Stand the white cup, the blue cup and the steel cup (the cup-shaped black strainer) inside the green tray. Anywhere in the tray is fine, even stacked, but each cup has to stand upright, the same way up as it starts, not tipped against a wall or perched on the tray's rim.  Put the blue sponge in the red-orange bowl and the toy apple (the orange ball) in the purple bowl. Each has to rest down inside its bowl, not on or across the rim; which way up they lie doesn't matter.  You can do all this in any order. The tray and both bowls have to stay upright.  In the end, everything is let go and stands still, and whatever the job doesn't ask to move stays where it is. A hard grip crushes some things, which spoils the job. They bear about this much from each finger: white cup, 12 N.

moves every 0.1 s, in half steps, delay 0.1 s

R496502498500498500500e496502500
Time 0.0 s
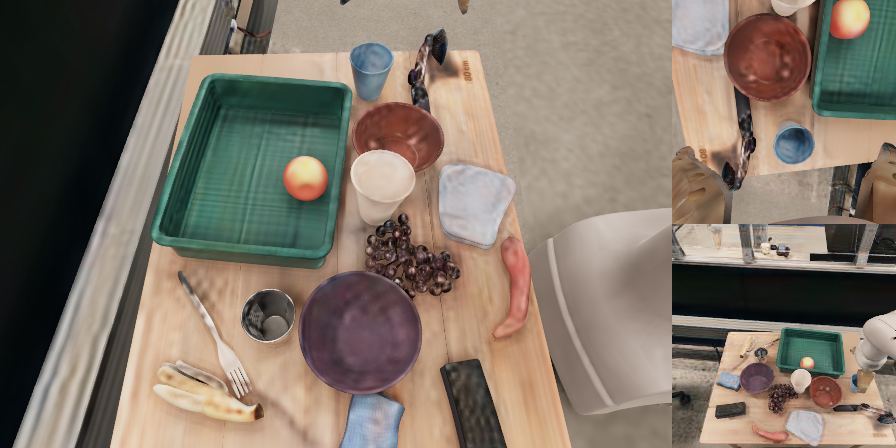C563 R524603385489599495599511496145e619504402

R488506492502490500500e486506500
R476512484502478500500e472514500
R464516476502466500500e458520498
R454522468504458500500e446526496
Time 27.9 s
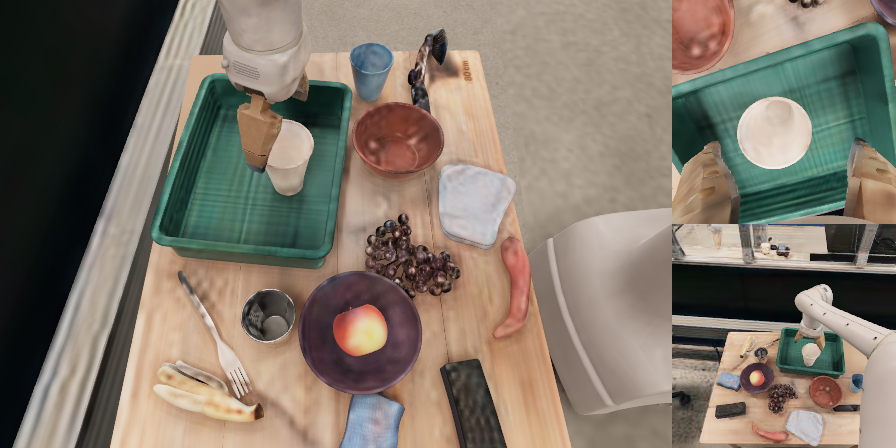C563 R481618346500600500541500591107e567522376

R498492492e500488492
hold
hold
hold
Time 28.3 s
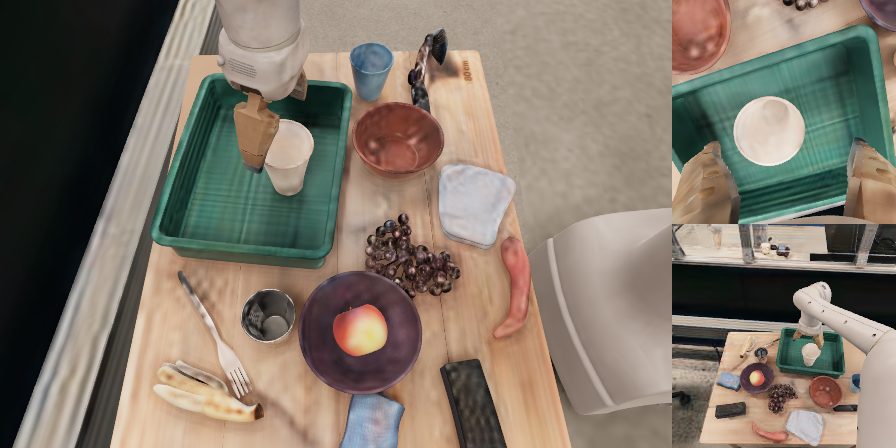C563 R480617345500600500541500591107e566521374

hold
R494508466e486510486
R479536380e450540450
R474566282500496500500e413574403
R489584226498494498500e403594373
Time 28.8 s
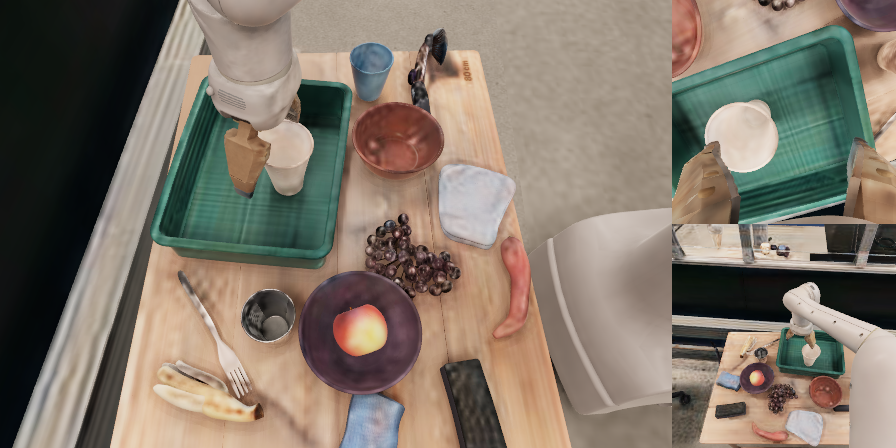C563 R476623325499600501543499590107e559527366

R508578242e419592373
R518554324498498496500e449564410
R513526424e480530460
R502506488
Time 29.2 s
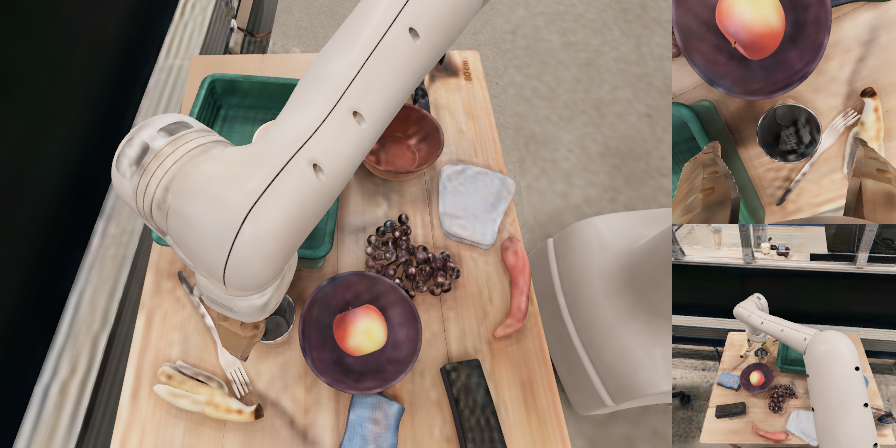C563 R478634288501600500541500591107e547540349

R498500504
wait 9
R500516500500500500491
R500532500500500500491
R500538500500500500490
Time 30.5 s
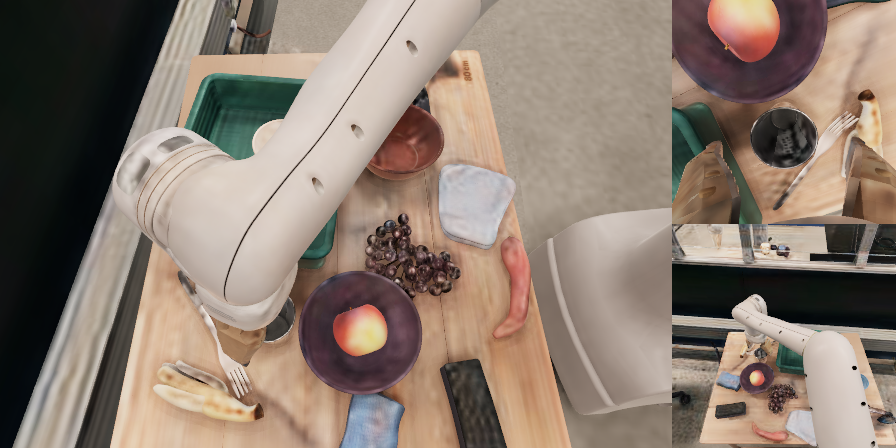C563 R478637288500600500542500591100e546541348

R500536500500500500494e494498492
R502532502e496492490
R500524500
R500520498500498500491
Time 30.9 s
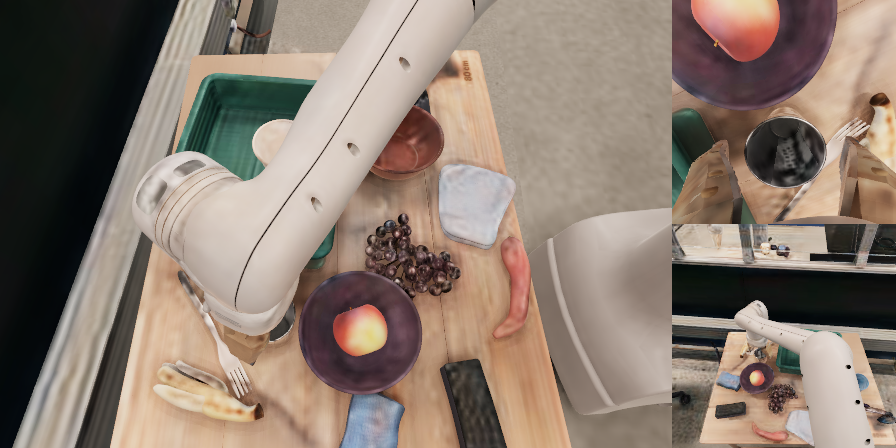C563 R477643289500600500542500591095e545543347

R502520496500500500491
R502512498500500500482
R502506498502498500482
R500502498500498500482e498484490
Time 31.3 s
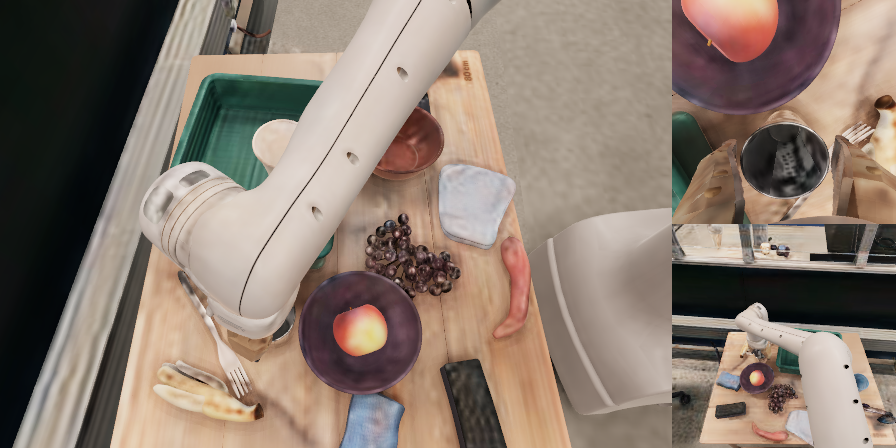C563 R478645288500600500542500591072e545543346

R500500498500500500482e500482490
R500478498502500500482
R502456496500498500491
R500432496500498502491
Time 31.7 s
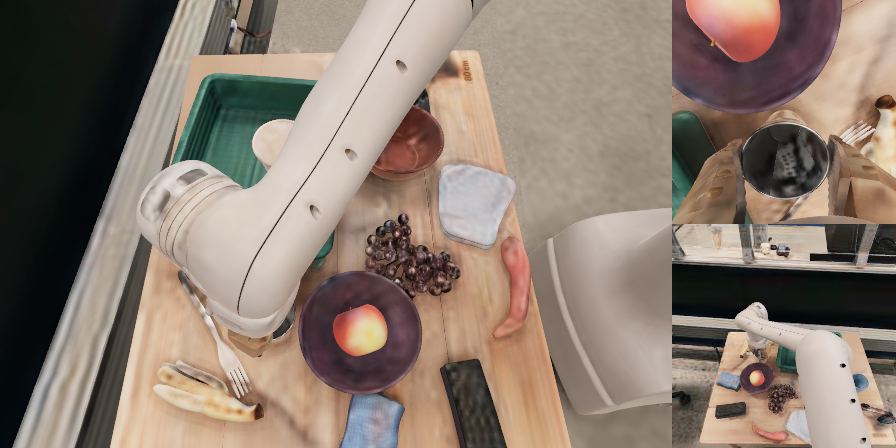C563 R478642289501600500542499591070e546539345

R500420496500500502491
R498418500
R496420502e516446494
R494428510e516446496
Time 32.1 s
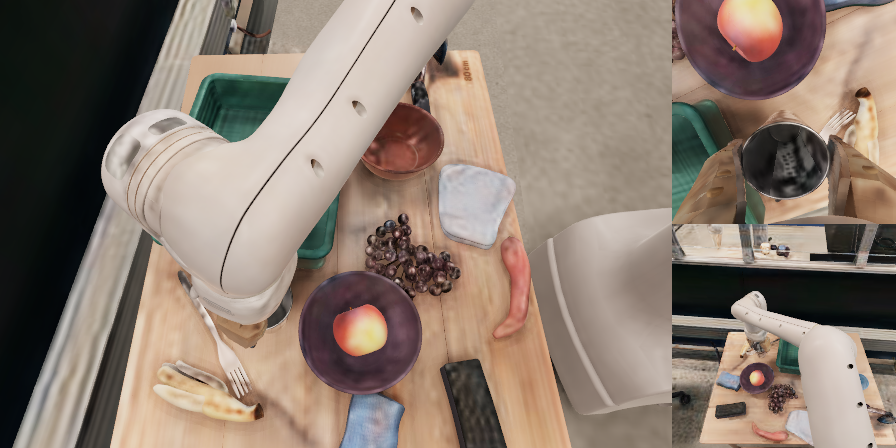C563 R478627289501600500542499591070e548532346

R488434520
R490446526
R488452528
R492472520
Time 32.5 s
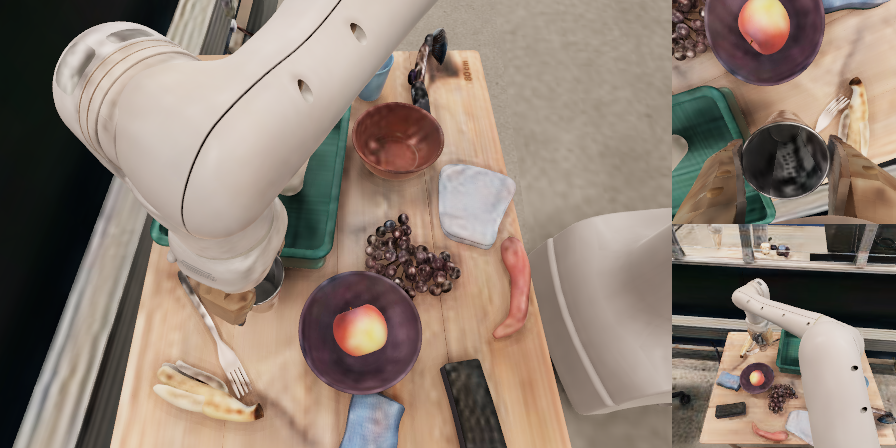C563 R476616294500600501541499591070e551525346

R496488508e504482496
Re502486494
R500496498
R502498496
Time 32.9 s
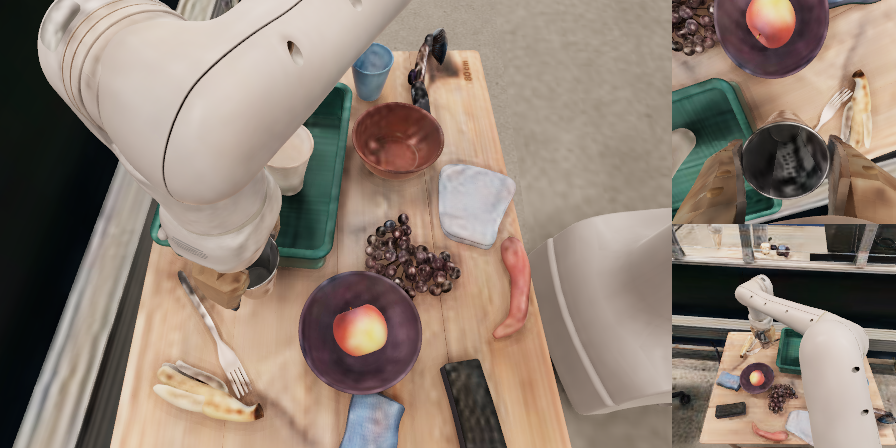C563 R476615295500600501542499591070e551523347

R500498496
R500498496
R500498496
R500498496
R500498496
R500498496
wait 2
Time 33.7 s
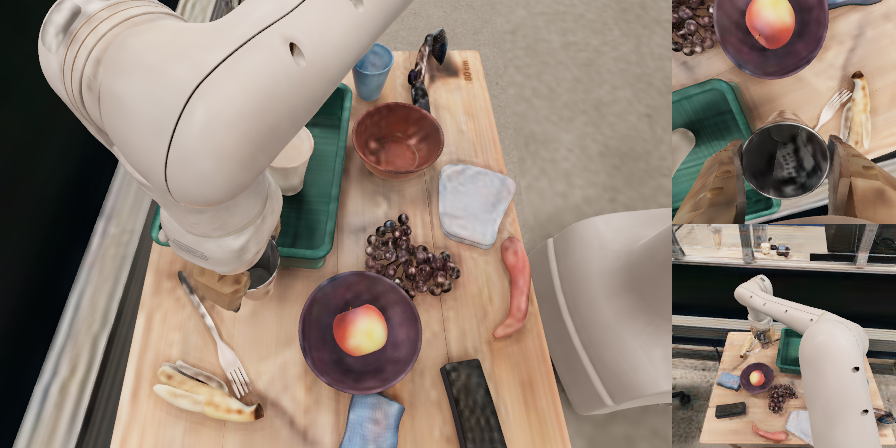C563 R476615295500600501542500591070e552523347

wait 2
R498500502500504500490e500502500
R496502512500514500490e500504504
R490504524500526500490e498506508
R486508538500538498490e498510512
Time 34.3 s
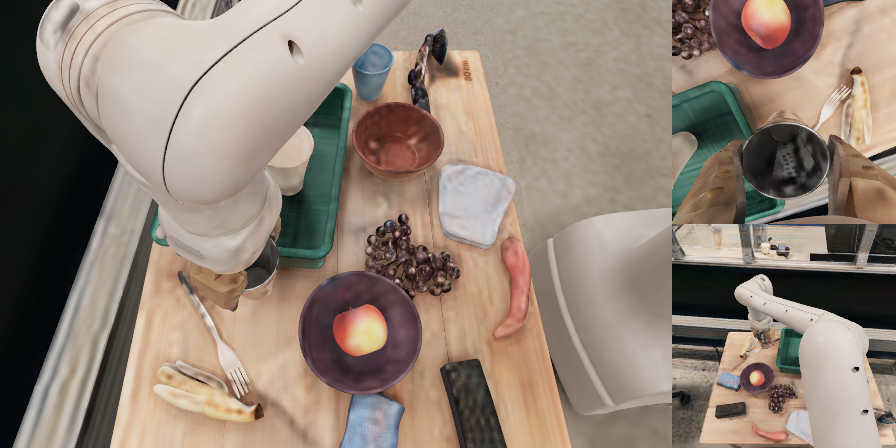C563 R475615296500600500548500588070e551523347

R484510548500550498490e498512514
R482512554500556500490e500512518
R481512560500560500490e500512520
R481512562500564500490e500514522
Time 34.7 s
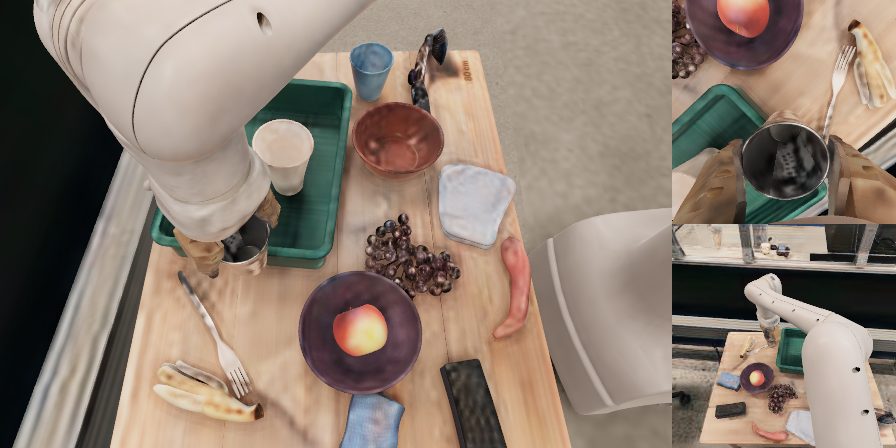C563 R472616306500600500581500559070e551525350

R481512562500564500490e500516520
R483512560500562500490e500516520
R485512558500558500490e500514518
R488510552500550500490e500512516
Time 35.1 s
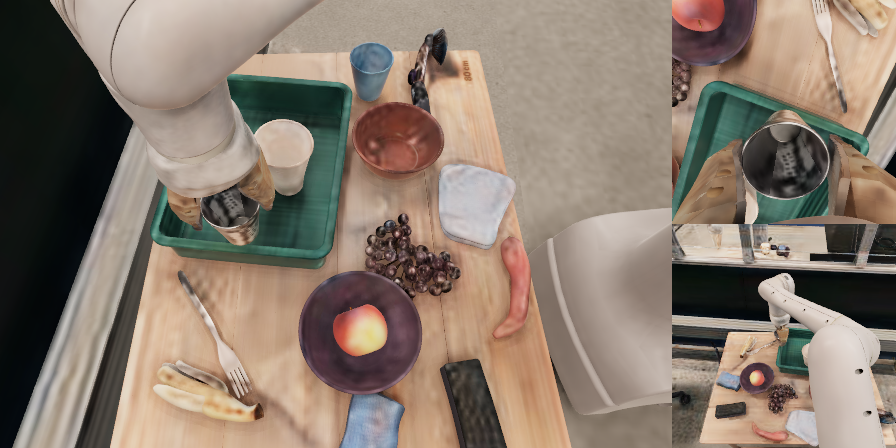C563 R468618317500600500599500516070e551528353

R490508544500542500490e500512514
R494506534500532500490e500510510
R496506522500518498490e500506506
R498504510500508498490e498504502
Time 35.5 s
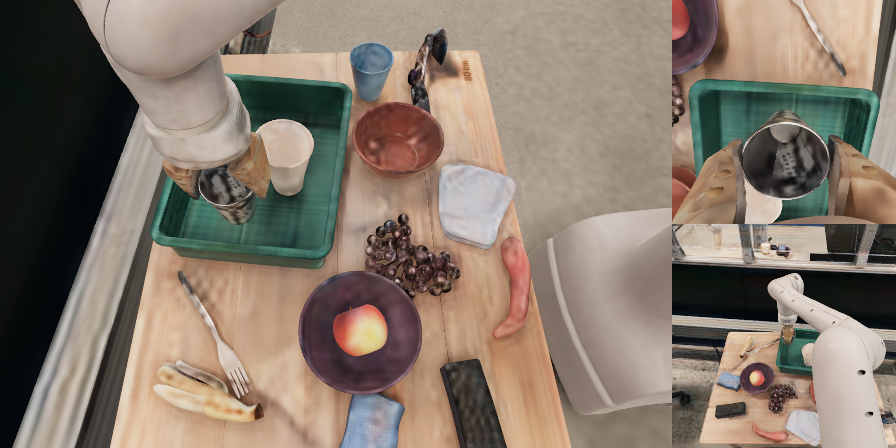C563 R467619323500600500600500493070e551529355

R500502504
hold
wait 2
R496522516
R490544530
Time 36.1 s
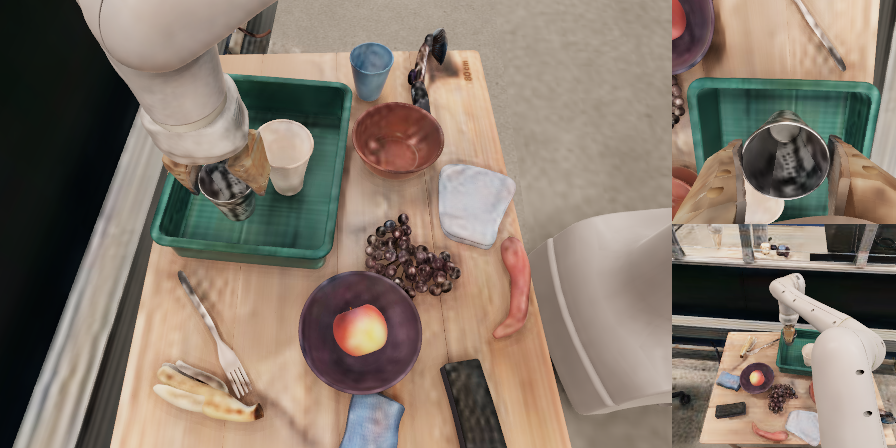C563 R466620324501600500600499492070e551531356

R492558532
R494560526
R498558514
R500554510e494512498
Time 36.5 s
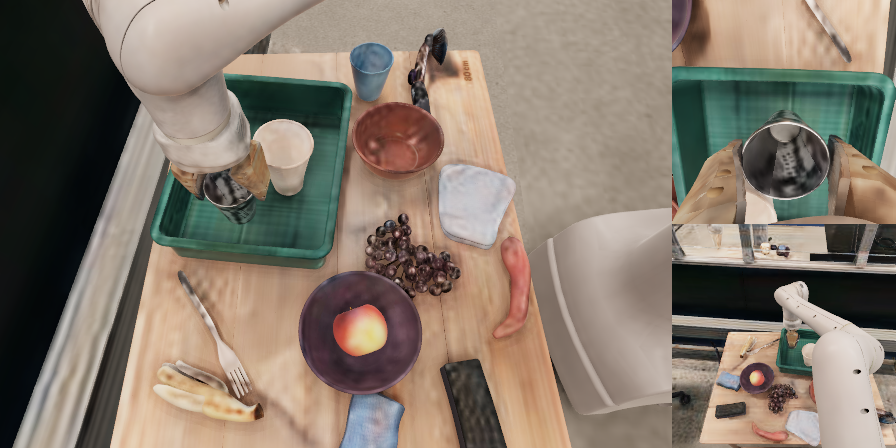C563 R465632328501600500600499492070e549536357

R502548506e494508496
R502542504
R502538500
R502534502
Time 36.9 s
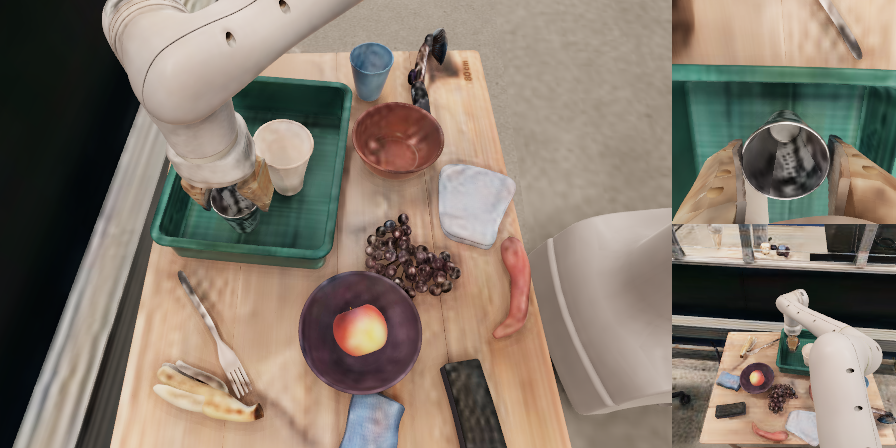C563 R465640328501600500600499492070e548539356

R500526502
R500522502
R500512502500500502515
R500504502500500502515
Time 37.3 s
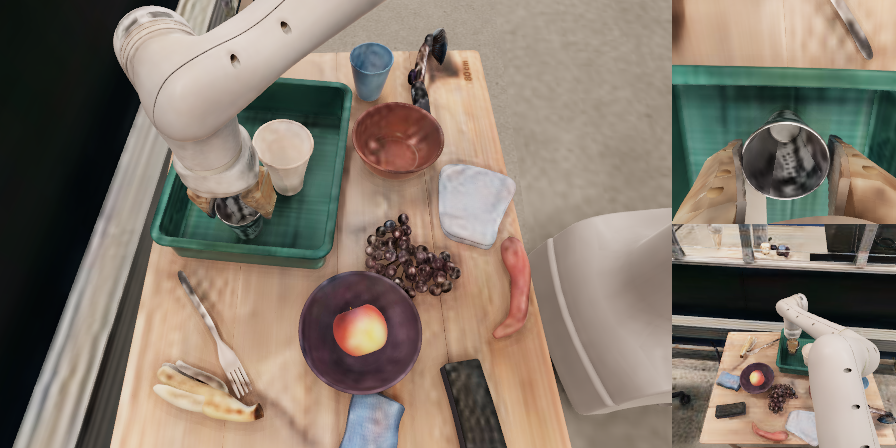C563 R465644328500600500600500492073e547540356

R500476504500500500510
R500454504
R498438502
R498434500
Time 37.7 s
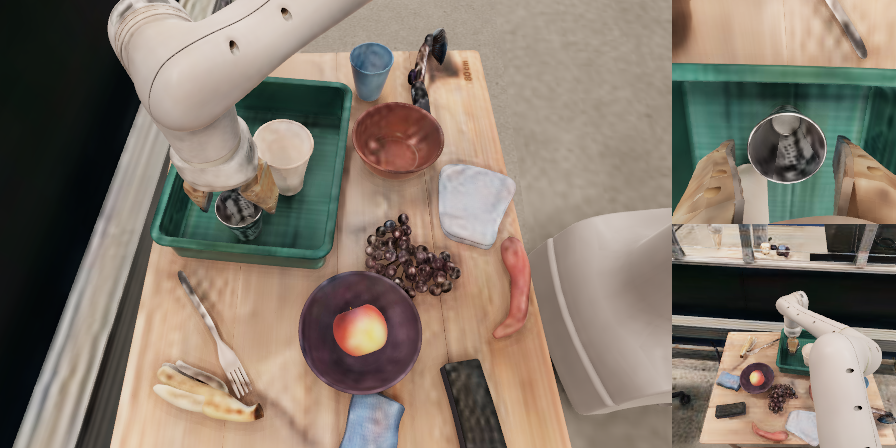C563 R465637329501600500600499492083e548537356

R498436498
R500438494
R504446490
R506450484e510460488
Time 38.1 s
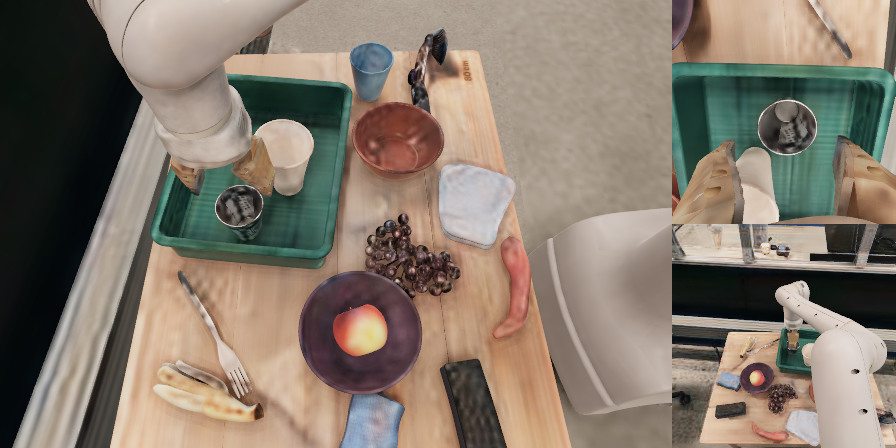C563 R466625328500600500600500491083e550531356

R510460480e508460486
R506462484
R508470482
R510474482
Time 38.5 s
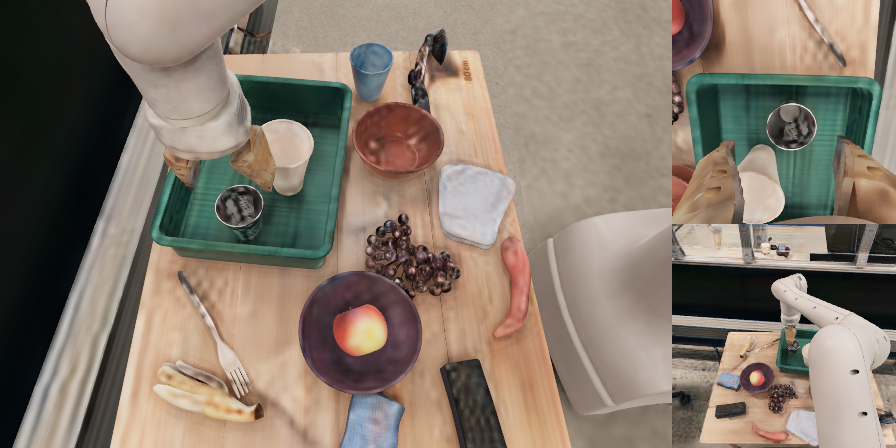C563 R467618325500600500600500491083e552525354

R508486488
R504494494
hold
hold
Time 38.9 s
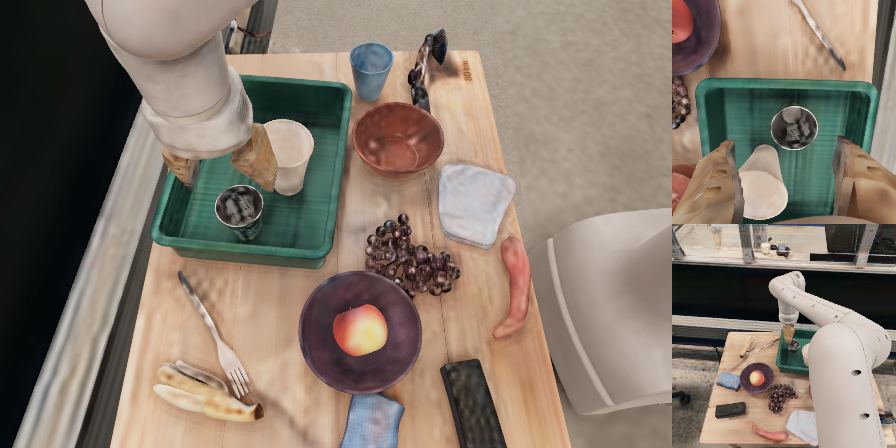C563 R468616323500600500600500492083e553523354

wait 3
R512508480
R524514458500502500500
R529516444500504500500
R531516440
R526516448500502502500
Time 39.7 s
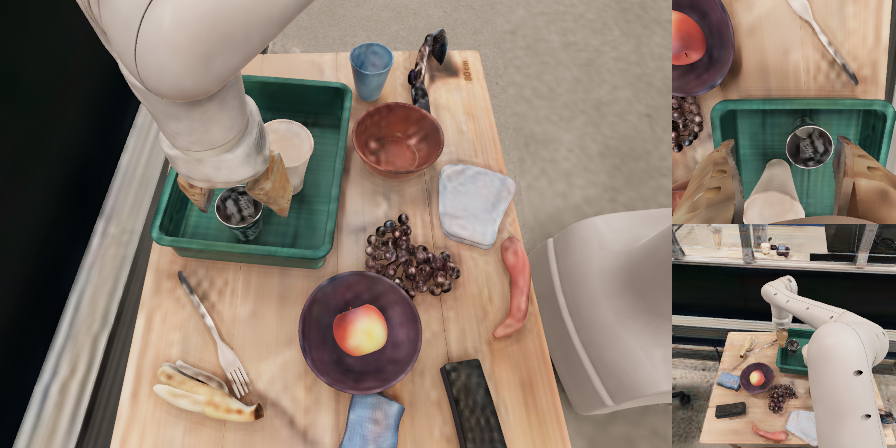C563 R473619315501600500599499489083e553522353

R528516448500504502500
R531516444500506500500
R533518438
R518510462
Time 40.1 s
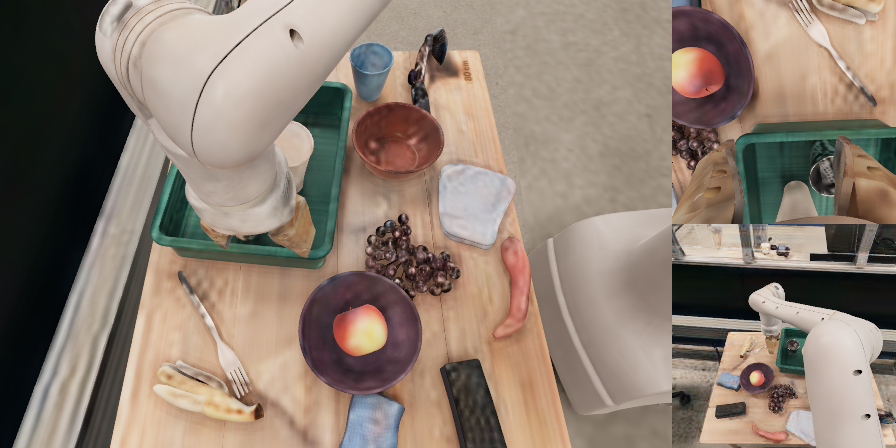C563 R481623302501600500599499485083e553520350

R520510462500504502500
R526516450500508502500
R533518438500504500500
R531518440500504500500
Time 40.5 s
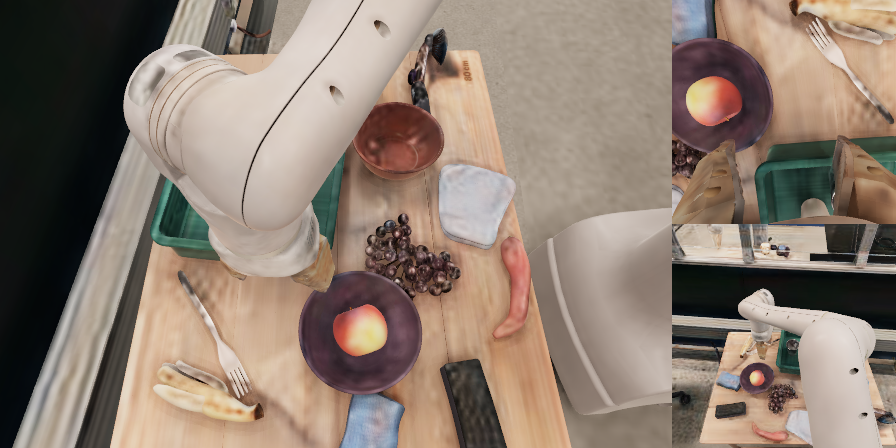C563 R486626292501600500598499480083e553520346

R533518440500504500500
R528516446500504500500
R526516446500504502500
R529520442
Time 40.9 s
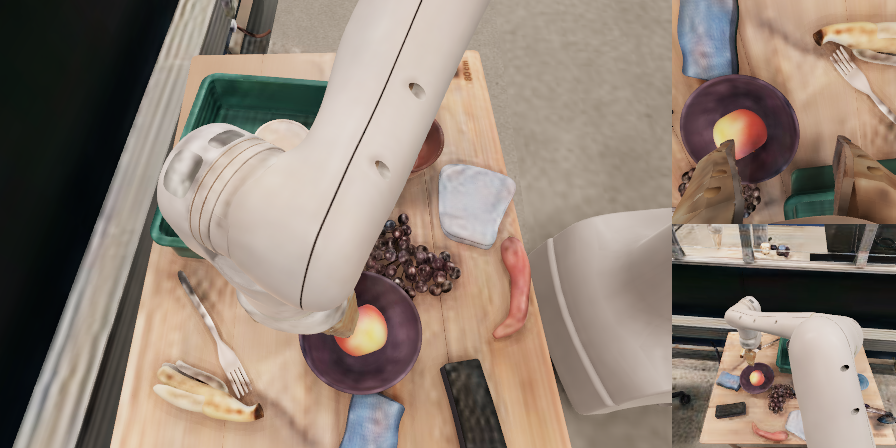C563 R492630281501600500597499475083e551520341

R524514454500502500500
R524516454
R528522448500504500500
R522518460
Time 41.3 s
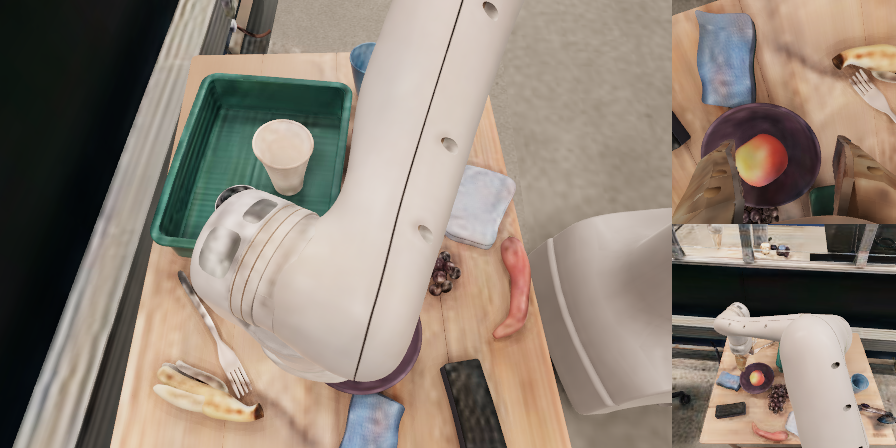C563 R498633271501600500596499473083e550520336

R520516462500502500500
R524520456
R530524446500502500500
R526524452
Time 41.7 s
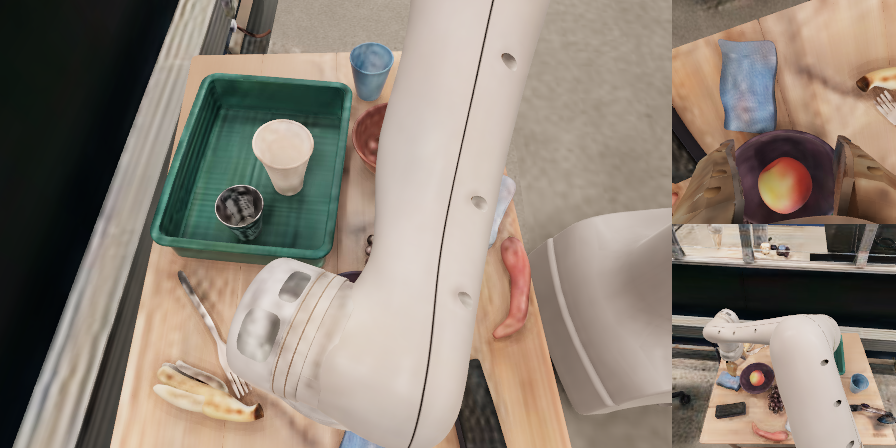C563 R503636262501600500595499470083e549521331

R514516472
R512516478
R512516476500502502500
R512516476
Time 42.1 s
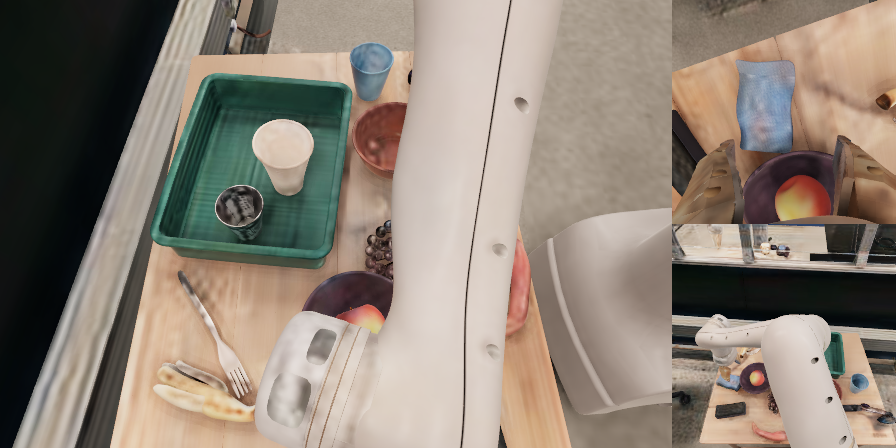C563 R506639257500600500595500469083e548522327

R510514482
R508514486
R506512486
R504512488
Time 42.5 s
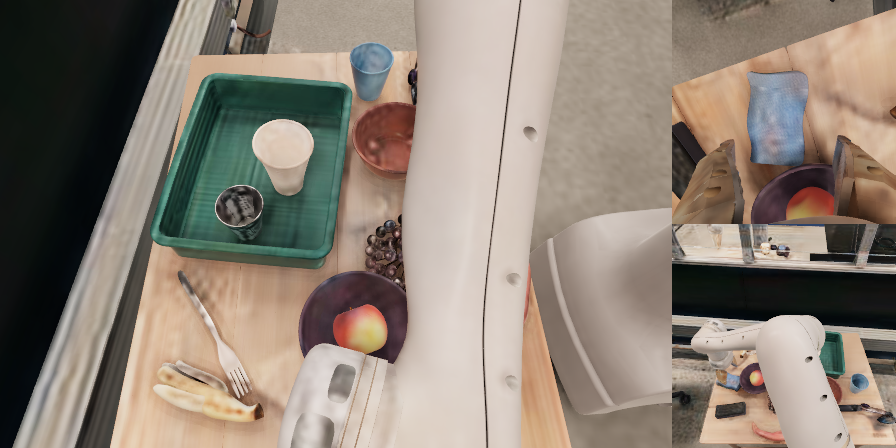C563 R508641253500600500595500469083e547523324

R502508492
R502508496
R500510496
R500512496
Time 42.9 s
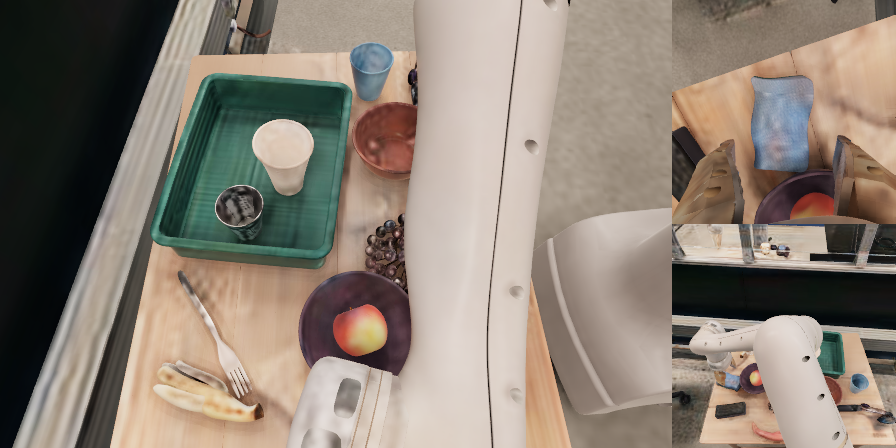C563 R509643252500600500595500469083e547524323

R500512496
R500512496
R500508498
R498504500
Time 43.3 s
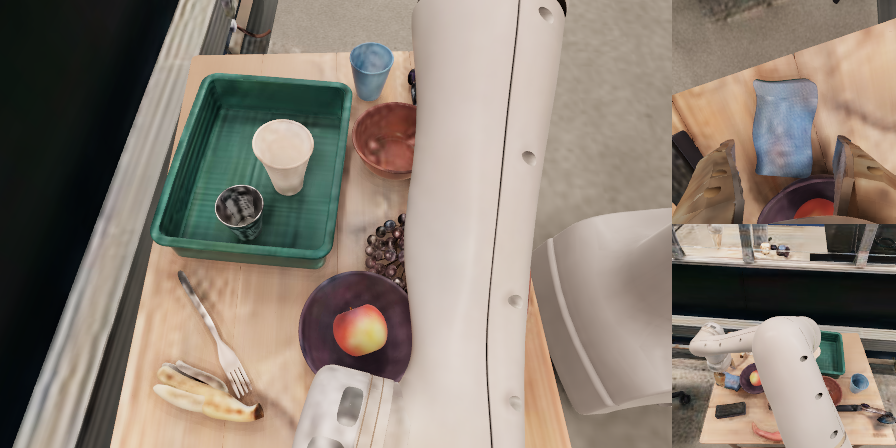C563 R509644251500600500595500469083e546525322

R498504500
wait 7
R498514502
R498528502
R500534502
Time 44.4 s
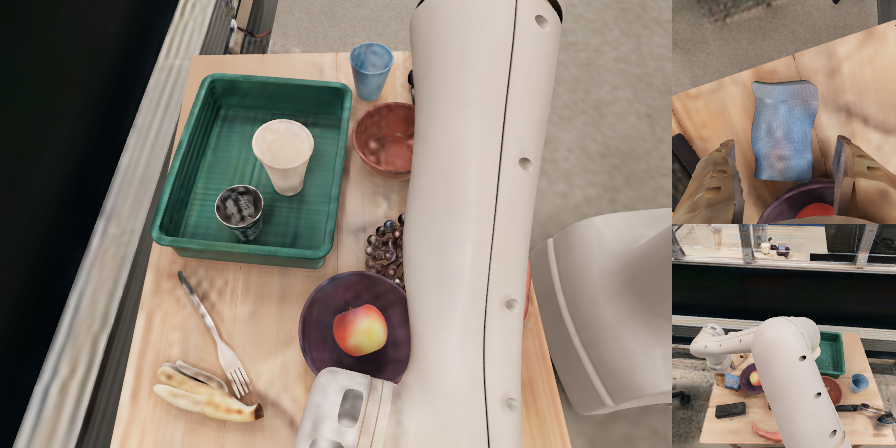C563 R509646251500600500595500469083e546526322

R500532502
R500528502
R500524500
R500520500500500500491
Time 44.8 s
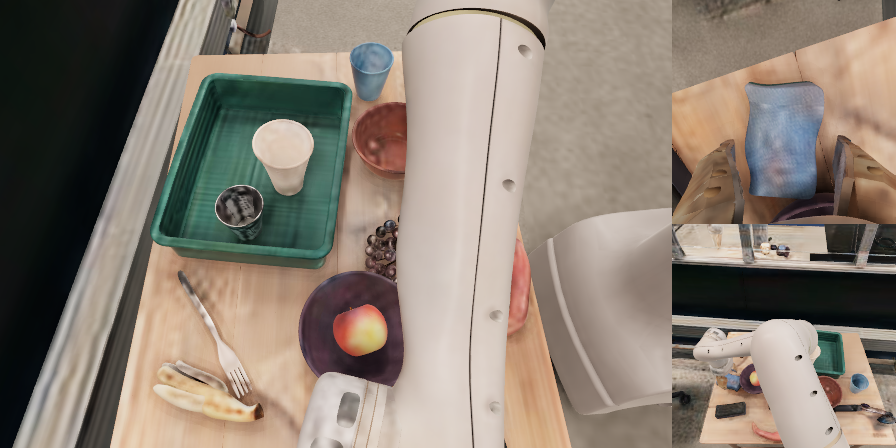C563 R509652252500600500595500470083e544529321

R500518500500500500491
R500510500500500500482
R500504500500500500482
R498500500500500500482
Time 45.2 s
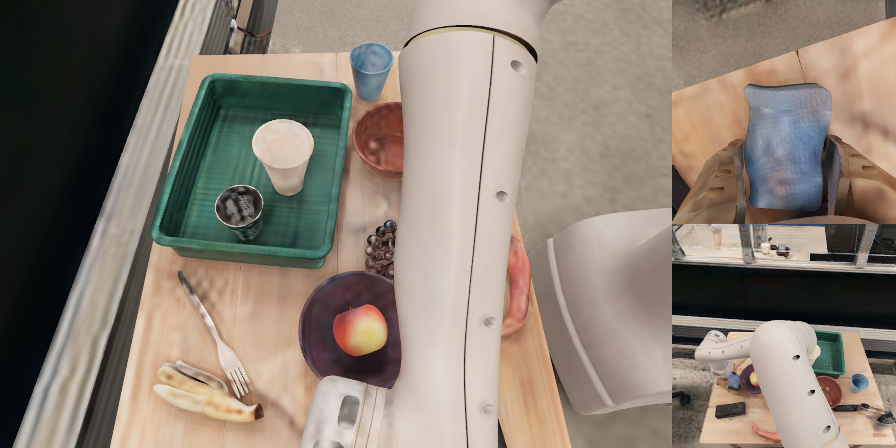C563 R509655252500600500595500470062e544531320

R498498500500500500482
R498492488500500500482
R498486478500500500491
R500478476500500498491
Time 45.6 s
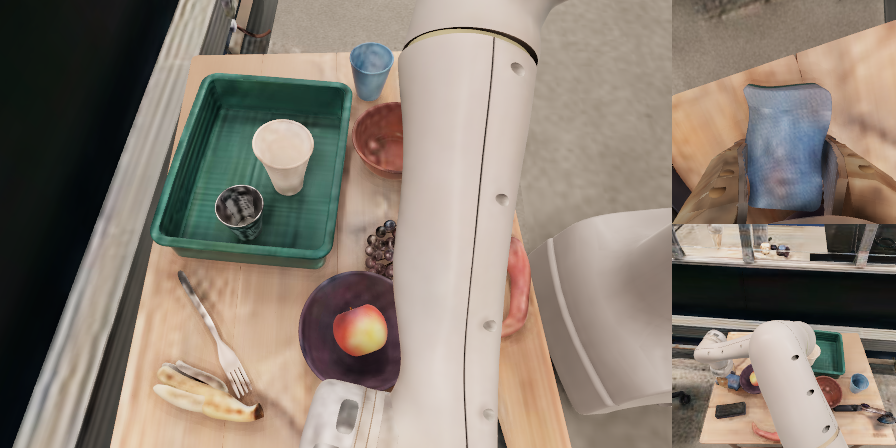C563 R509654250500600500595500470060e544530319

R500472484500502500491
R498452490
R500436496
R500426496
